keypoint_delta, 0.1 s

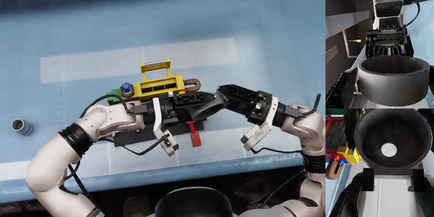R 123 626 211, -93 5 36, -4 -100 3, 51. L 91 625 187, 99 -4 16, 5 100 -3, 81. Camera 952, 0 96 28, 100 0 0

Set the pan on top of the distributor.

R500500500498459501502541499 L500501500499495499500504499
